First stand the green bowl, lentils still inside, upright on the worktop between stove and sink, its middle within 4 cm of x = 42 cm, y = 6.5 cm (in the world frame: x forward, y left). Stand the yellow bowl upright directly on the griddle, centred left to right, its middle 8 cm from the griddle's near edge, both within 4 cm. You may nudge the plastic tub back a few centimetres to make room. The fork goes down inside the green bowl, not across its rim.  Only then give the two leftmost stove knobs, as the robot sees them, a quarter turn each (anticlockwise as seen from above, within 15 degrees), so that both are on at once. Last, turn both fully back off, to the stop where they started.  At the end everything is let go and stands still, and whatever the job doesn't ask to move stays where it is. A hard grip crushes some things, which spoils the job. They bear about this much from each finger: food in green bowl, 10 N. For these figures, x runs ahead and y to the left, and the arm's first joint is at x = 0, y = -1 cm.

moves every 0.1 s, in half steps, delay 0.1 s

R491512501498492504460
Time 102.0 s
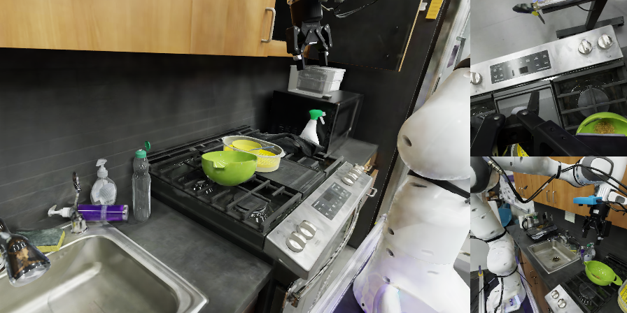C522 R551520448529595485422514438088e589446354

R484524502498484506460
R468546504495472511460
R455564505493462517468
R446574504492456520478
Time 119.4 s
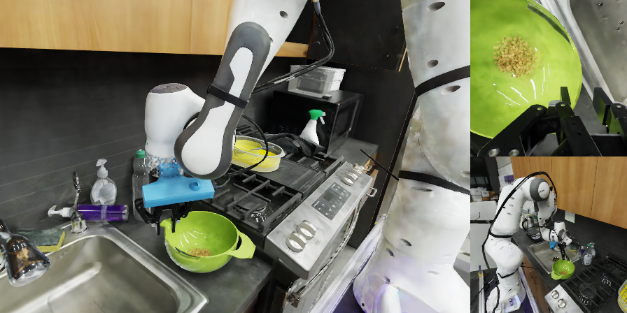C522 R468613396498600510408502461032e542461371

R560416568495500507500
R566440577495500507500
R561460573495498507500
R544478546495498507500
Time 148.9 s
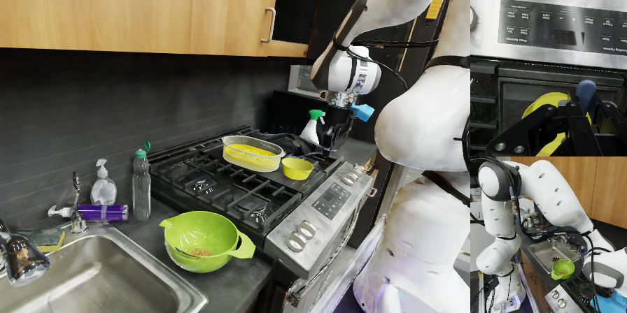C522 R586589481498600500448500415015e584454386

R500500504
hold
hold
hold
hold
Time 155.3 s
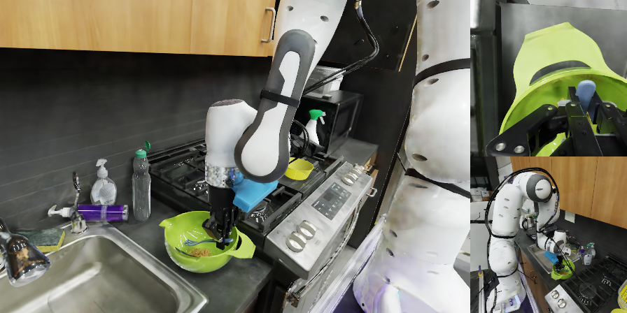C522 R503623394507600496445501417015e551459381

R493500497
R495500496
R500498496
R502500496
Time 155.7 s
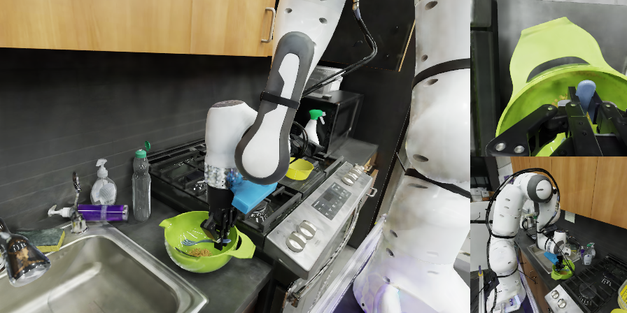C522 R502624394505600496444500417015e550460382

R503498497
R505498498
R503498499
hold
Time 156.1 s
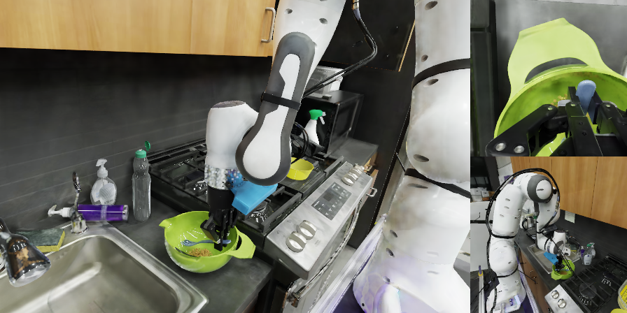C522 R502624393505600496444500417015e550460382

hold
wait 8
R502498501500500500525
R502498501500500500525
R502498501500500500524
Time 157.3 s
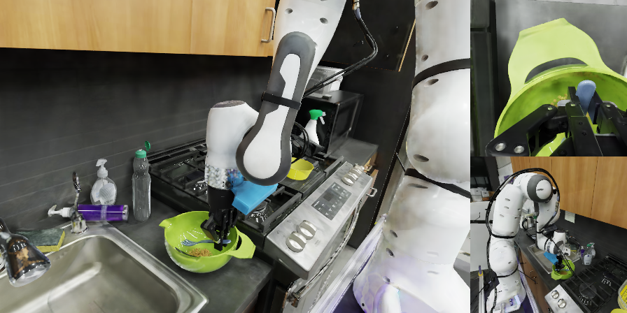C522 R502624393505600496444500417020e551460382

R503498499500500500516
R502480501500500500507
R500460500
R501434503
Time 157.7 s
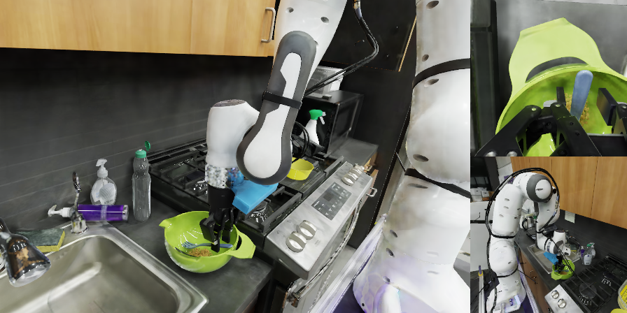C522 R501622394504600497444499417040e553458380

R505416504
R519402512
R531394519
R551392530
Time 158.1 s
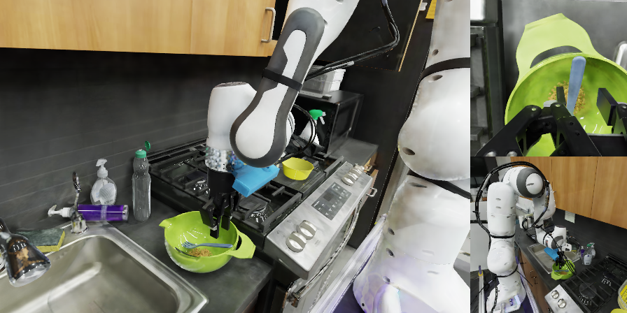C522 R501611396503600496443499418040e561453372

R563394537
R552422526
R535452510
R517478496
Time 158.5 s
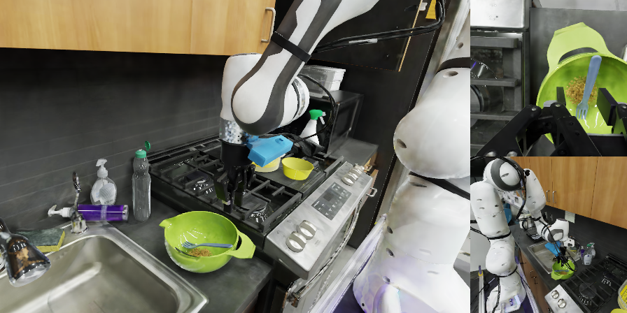C522 R508598402504600499443501418040e570448360

R507494488494498498500
R501500487493498497500
R498500488493498497500
R495498491
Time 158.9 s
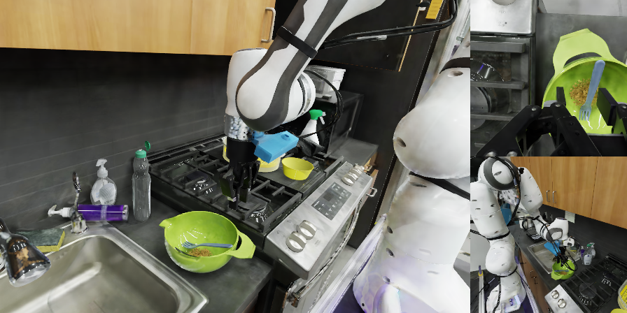C522 R510598401505600498443501418040e573447357

R491496496
R490496498
R493498501
hold
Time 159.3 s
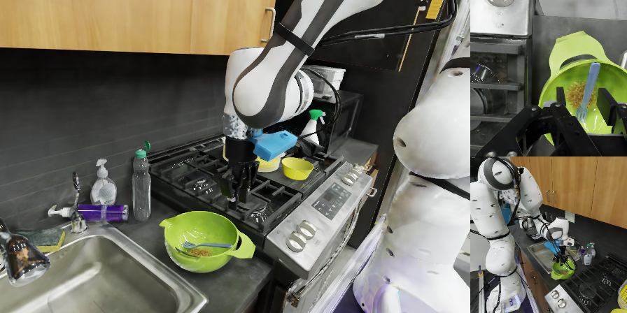C522 R509597400505600496444500417040e572447357

hold
hold
hold
hold
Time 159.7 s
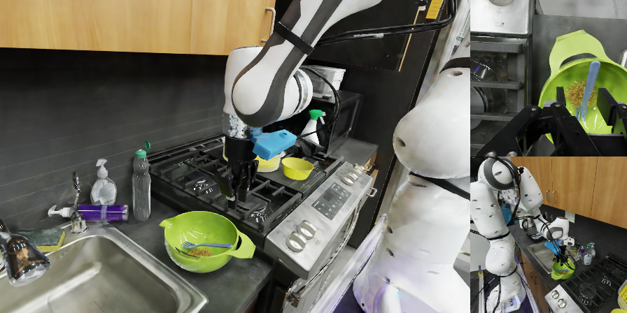C522 R509597400506600496444500417040e572447357

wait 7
R499500502501502503500e501500498
R501502503498510504500e502500501
R502502505498522506500e503500503
R504504510494538508500e503500508
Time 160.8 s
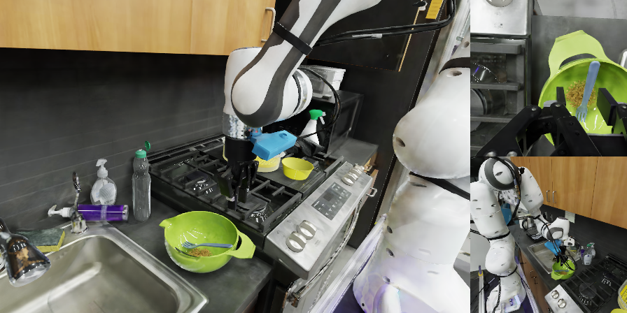C522 R509597400505600495441499419040e572447358

R506508516494554510500e504500510
R509510519490568513500e505500515
R512514522490580513500e504500517
R519516527488592514500e506500518
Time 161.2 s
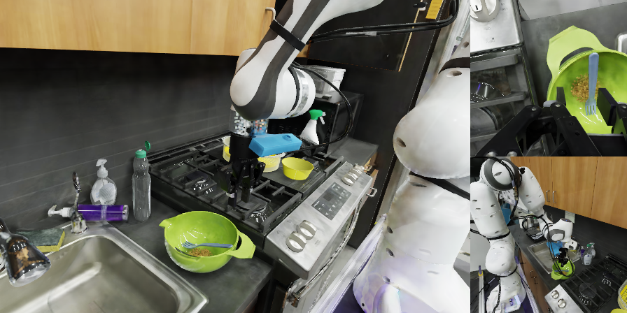C522 R510597403498599489424492436040e573447359

R527518533488602512500e505500519
R538518539486610512500e507502520
R548520546485618509500e507502520
R560522549484624506500e509502521
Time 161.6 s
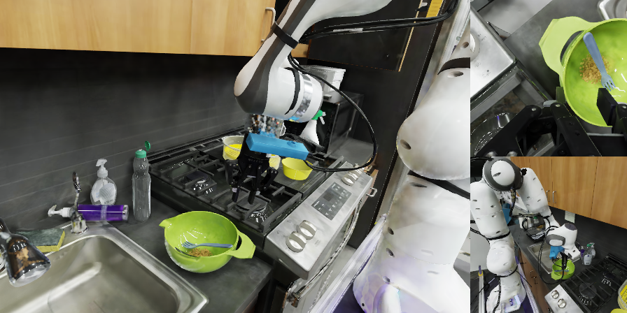C522 R514599409482597485402481490040e573448363

R572524551485628505500e507502520
R583526550484632502500e507502520
R595528544483632499500e507502520
R606530537482632497500e508502518
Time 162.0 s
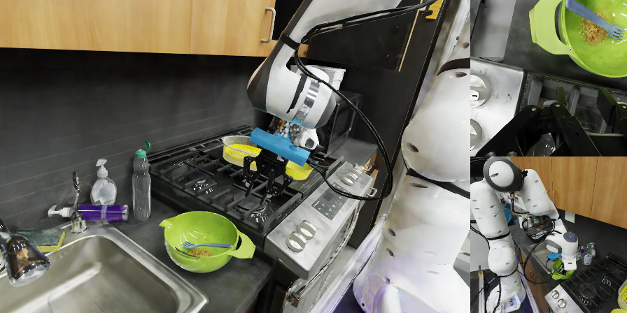C522 R524603418470595491418479554040e574448366

R615530530481630494500e508502518
R622530520481628494500e506502516
R624528510482624492500e506502516
R621526500482620492500e507502514
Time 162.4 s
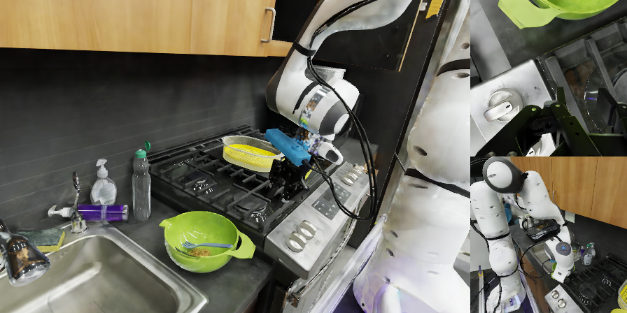C522 R540607423467594502468487594040e575448369

R619524491482612490500e506502511
R612522481484602491500e506502511
R603520476484592491500e505502509
R591516473487582490500e506502507
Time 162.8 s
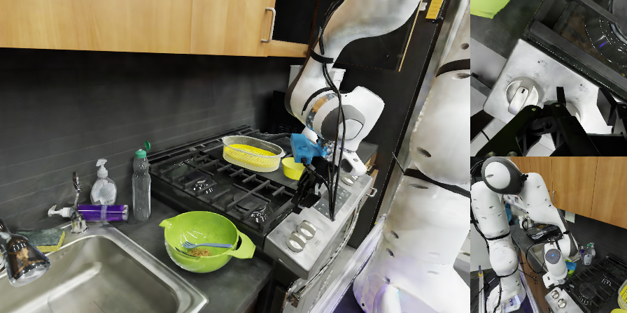C522 R554610422471595510520496598040e576449371

R579512472487568490500e505500504
R565508475491554490500e506500502
R550506478493538491500e504500500
R536502480495524491500e504500500
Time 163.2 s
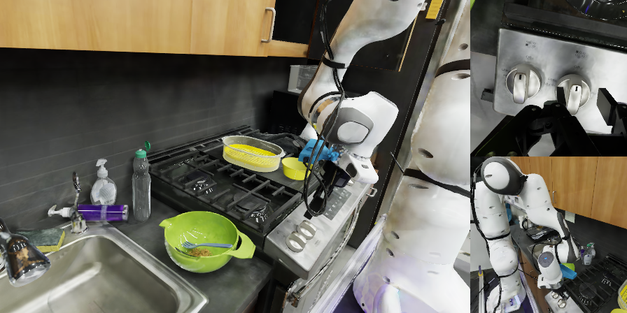C522 R562611420475596513545500589040e576449372

R528502484497514492500
R523500486497510492500
R523500486499508493500
R524500488499506493500
